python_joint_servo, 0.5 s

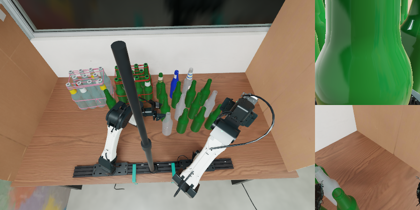R joints -45 43 73 -53 -2 0, 168 -410 405, 67 -64 -38, -69 -72 0, 91. L joints -29 130 53 80 61 -2, 334 -91 119, 2 -100 1, -100 -2 -1, 65. Camera -200 -23 1008, 55 -1 -84, -4 -100 -1
right.servo_j([-0.777, 0.752, 1.270, -0.921, -0.037, 0.008])
right.gripper.move(0.091)
left.servo_j([-0.501, 2.277, 0.919, 1.399, 1.059, -0.036])
left.gripper.move(0.065)

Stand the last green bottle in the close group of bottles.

left.servo_j([-0.502, 2.276, 0.910, 1.394, 1.053, -0.034])
left.gripper.move(0.088)
